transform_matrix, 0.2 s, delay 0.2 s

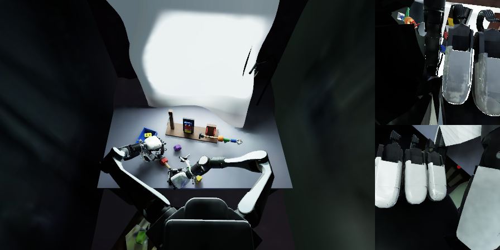R 253 146 27, 15 15 -98, 71 -70 0, 45, tips 42 111 74, 46 40 80, 22 79 11, 36 77 -2, 48 77 -19. L 363 250 25, -40 -49 -77, 75 -66 3, 24, tips 20 -98 80, 21 -47 81, 16 -73 18, 32 -72 8, 49 -71 -4. Camera -127 50 1248, 51 3 -86, 6 -100 0
right matrix: 0.685 0.712 0.152 0.253 0.695 -0.702 0.153 0.146 0.216 0.001 -0.976 0.027; gripper: 0.045; thumb: 0.042 0.111 0.074; index: 0.046 0.040 0.080; middle: 0.022 0.079 0.011; ring: 0.036 0.077 -0.002; little: 0.048 0.077 -0.019
left matrix: 0.529 0.749 -0.400 0.363 0.566 -0.662 -0.491 0.250 -0.632 0.033 -0.774 0.025; gripper: 0.024; thumb: 0.020 -0.098 0.080; index: 0.021 -0.047 0.081; middle: 0.016 -0.073 0.018; ring: 0.032 -0.072 0.008; little: 0.049 -0.071 -0.004

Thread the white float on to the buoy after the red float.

right matrix: 0.687 0.709 0.159 0.262 0.693 -0.705 0.150 0.155 0.218 0.007 -0.976 0.026; gripper: 0.026
left matrix: 0.529 0.749 -0.400 0.363 0.565 -0.662 -0.492 0.250 -0.633 0.034 -0.773 0.025; gripper: 0.010; thumb: 0.021 -0.098 0.080
